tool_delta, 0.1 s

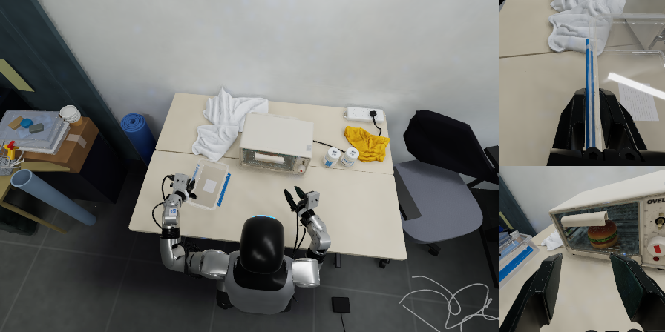R 175 968 419, -46 6 89, 85 33 41, 46. L -218 1030 484, 29 47 84, 95 -4 -30, 12. Camera 1131, 1 88 47, 100 -2 0

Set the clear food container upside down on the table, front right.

R484461470523490521518 L534551473487527504488
